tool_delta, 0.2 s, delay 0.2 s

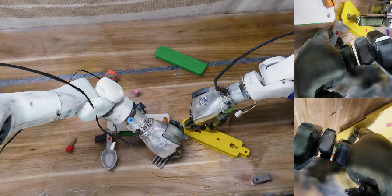R 159 858 485, 0 100 1, 97 1 -23, 0, tips -3 -155 237, -5 -159 236, 5 -144 145, 30 -140 147, 46 -147 132. L 78 867 448, 42 72 56, 81 -1 -59, 14, tips -43 152 230, -42 177 229, -22 150 141, 1 149 140, 15 160 128. Camera 881, 0 82 57, 100 0 0

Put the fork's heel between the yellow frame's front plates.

R496500503499499499500t500500500i500500500l500500500 L505494504498500503486i500500500
